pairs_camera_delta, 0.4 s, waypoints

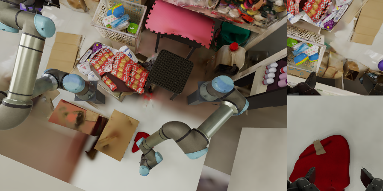R 28 505 1396, 8 -14 99, 15 98 13, 85. L -504 -486 813, 1 -30 95, -100 2 1, 88. Camera 1540, 0 -20 -98

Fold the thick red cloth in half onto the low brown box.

R: position x=+0 y=+16 z=+48 rotation rx=+0.3 ry=+1.6 rz=-2.1 grip=+1
